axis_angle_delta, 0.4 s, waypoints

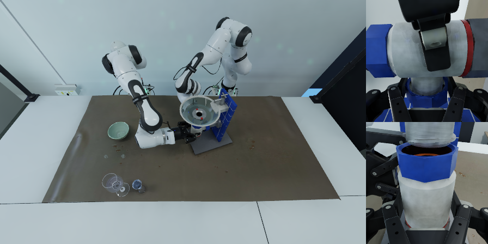R 569 71 150, -34 92 -18, 93 35 3, 66. L 560 121 161, 91 41 3, 2 3 -100, 64. Camera 1044 -33 878, -59 3 -81, 2 100 2

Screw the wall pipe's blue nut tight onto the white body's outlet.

right position: -0.2 -0.1 -0.5; rotation: -0.50 0.85 -0.13 1.8; gripper: 2.6
left position: -0.2 0.6 -0.1; rotation: 0.30 -0.95 0.02 1.5; gripper: 2.4
